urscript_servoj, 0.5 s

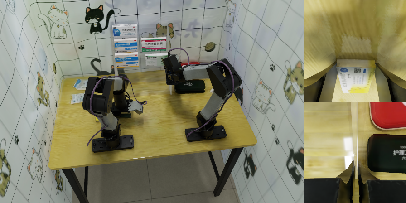R joints 31 78 39 -7 24 22, 318 -109 87, 76 -3 -65, -2 -100 1, 4. L joints -17 72 32 -49 4 84, 162 202 16, -1 -7 -100, -98 19 0, 61. Camera -692 134 1069, 66 -9 -74, -13 -99 0
servoj([0.5364, 1.3564, 0.6881, -0.1200, 0.4213, 0.3761]) # right
rq_move(243) # right
servoj([-0.3041, 1.2610, 0.5577, -0.8615, 0.0751, 1.4579]) # left
rq_move(76) # left

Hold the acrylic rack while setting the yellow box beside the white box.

rq_move(255) # right
servoj([-0.3008, 1.2237, 0.6085, -0.9449, 0.0807, 1.4545]) # left
rq_move(96) # left
